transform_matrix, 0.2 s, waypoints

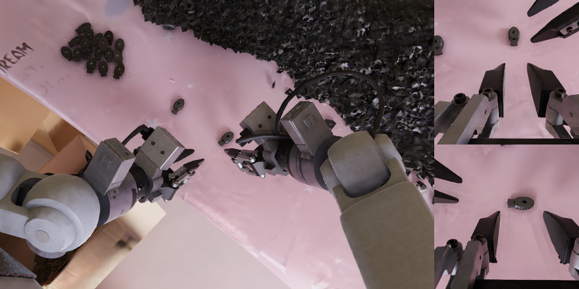R 506 1 28, 11 70 -71, 99 -15 0, 46. L 438 41 38, 79 -13 -60, -17 -99 0, 24. Camera 88 -255 973, 37 27 -89, 58 -81 0
right matrix: 0.110 0.988 0.107 0.506 0.699 -0.154 0.698 0.001 0.706 -0.002 -0.708 0.028; gripper: 0.046
left matrix: 0.594 -0.170 0.786 0.438 -0.105 -0.985 -0.134 0.041 0.798 -0.003 -0.603 0.038; gripper: 0.024

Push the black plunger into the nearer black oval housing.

right matrix: 0.107 0.988 0.110 0.507 0.696 -0.153 0.702 -0.002 0.710 0.001 -0.704 0.041
